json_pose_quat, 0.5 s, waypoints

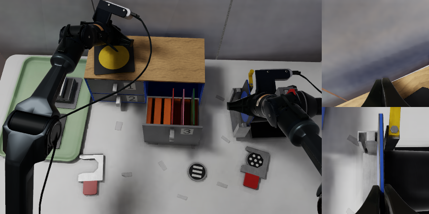R 402 -245 153, 50 4 -87, 7 -100 -1, 4. L 622 146 178, 66 -29 -69, -40 -92 1, 0. Camera -17 -7 956, 44 1 -90, 3 -100 0
{"right": {"position": [0.402, -0.245, 0.153], "rotation": [0.014, -0.965, -0.033, -0.259], "gripper": 0.004}, "left": {"position": [0.622, 0.146, 0.178], "rotation": [0.084, 0.901, -0.186, 0.382], "gripper": 0.000}}

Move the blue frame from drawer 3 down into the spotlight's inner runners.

{"right": {"position": [0.402, -0.245, 0.135], "rotation": [0.011, -0.966, -0.034, -0.256], "gripper": 0.000}, "left": {"position": [0.621, 0.146, 0.178]}}
